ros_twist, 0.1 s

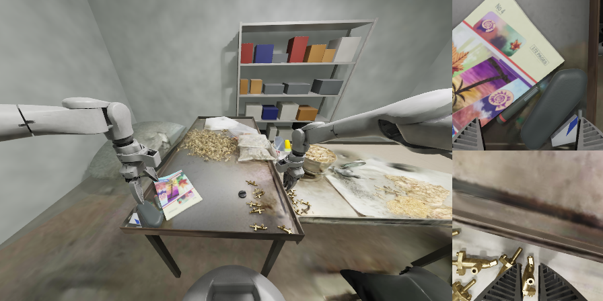R 573 -327 -31, -1 -1 -100, 98 22 -1, 20. L 434 366 121, 0 0 -100, -100 6 0, 110. Base. Camera 49 25 573, 84 0 -54, 0 -100 -1

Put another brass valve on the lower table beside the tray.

right_twist: {linear: {x: 0.011, y: 0.009, z: 0.005}, angular: {x: 0.01, y: -0.02, z: 0.00}}
right_gripper: {position: 0.020}
left_twist: {linear: {x: 0.000, y: 0.000, z: 0.000}, angular: {x: 0.00, y: 0.00, z: 0.00}}
left_gripper: {position: 0.110}
cmd_vel: {linear: {x: 0.000, y: 0.000}, angular: {z: 0.00}}
